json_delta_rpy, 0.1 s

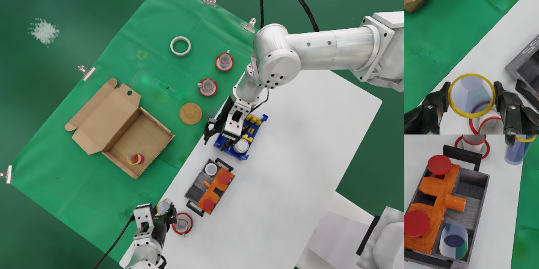R 404 -5 175, -1 50 -87, 97 20 10, 54. L 430 287 109, 14 -21 -97, -71 -70 5, 51. Camera 402 84 886, 8 -13 -99, -83 -55 0

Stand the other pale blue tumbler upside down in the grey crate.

{"right": {"position": {"x": 6.2, "y": -9.5, "z": 2.1}, "rotation": {"roll": 0.3, "pitch": -0.8, "yaw": -0.3}}, "left": {"position": {"x": -3.1, "y": -8.5, "z": 5.5}, "rotation": {"roll": -2.2, "pitch": -0.8, "yaw": 0.5}, "grip": 0.31}}
